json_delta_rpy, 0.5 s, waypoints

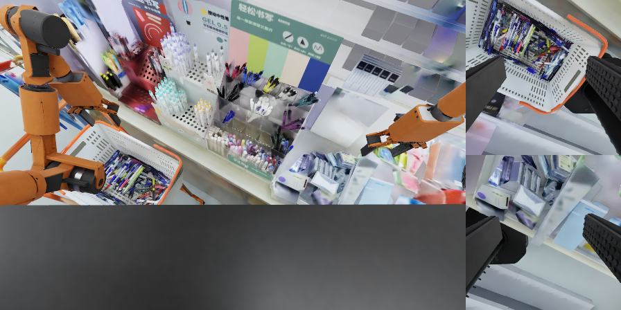R 311 -393 356, 3 1 -100, -2 -100 -1, 72. L 442 393 295, -4 0 -100, 0 -100 0, 72. Base. Camera 59 2 891, 42 -1 -91, 0 -100 1

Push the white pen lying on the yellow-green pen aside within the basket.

{"right": {"position": {"x": -1.1, "y": -2.0, "z": -5.6}, "rotation": {"roll": -0.3, "pitch": 0.2, "yaw": 0.0}}, "left": {"position": {"x": 1.0, "y": 0.4, "z": -2.9}, "rotation": {"roll": 0.0, "pitch": -0.2, "yaw": 0.1}}, "base": {"forward": -0.2, "left": 0.0, "turn_left": 0.0}}
